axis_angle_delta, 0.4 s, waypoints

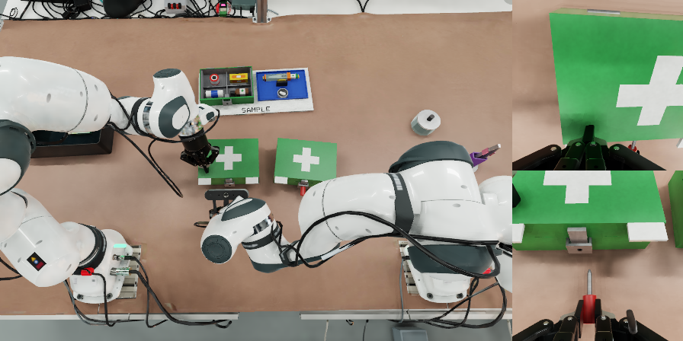R 136 112 41, 48 -2 -87, 0 -100 3, 16. L 256 199 88, -38 -15 -91, 9 -99 13, 0. Camera -99 25 1034, 35 1 -94, 0 -100 -1

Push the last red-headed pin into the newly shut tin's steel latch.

right position: 0.6 1.2 -0.6; rotation: 0.66 -0.67 0.34 1.5; gripper: 0.0
left position: -0.7 0.6 -1.6; rotation: 0.01 -0.73 -0.68 2.1
